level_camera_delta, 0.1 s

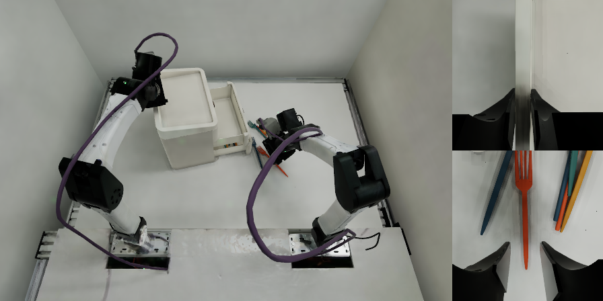R 198 897 484, -25 92 30, 78 0 63, 33. L -239 688 591, -18 70 69, 97 0 25, 15. Camera 950, 0 87 50, 100 0 0

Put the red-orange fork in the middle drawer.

R499508500501500500501 L500506501497500500485
